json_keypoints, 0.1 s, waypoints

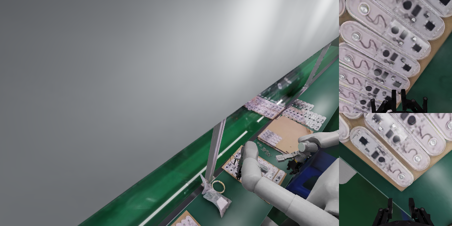R 185 -336 49, 0 0 -100, 73 -69 0, 31. L 417 -39 27, 0 0 -100, -53 85 0, 9. Camera 223 781 1139, 59 -52 -62, -66 -75 0
{"right": {"points": [184.6, -336.5, 169.5, 166.5, -319.0, 49.4, 203.4, -353.9, 49.5]}, "left": {"points": [416.5, -39.0, 146.9, 409.2, -26.8, 26.8, 424.5, -51.4, 26.9]}}

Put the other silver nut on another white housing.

{"right": {"points": [184.3, -336.2, 170.0, 166.4, -318.9, 50.0, 203.3, -353.6, 50.1]}, "left": {"points": [415.8, -38.2, 149.0, 407.9, -26.0, 29.0, 423.7, -50.8, 29.1]}}
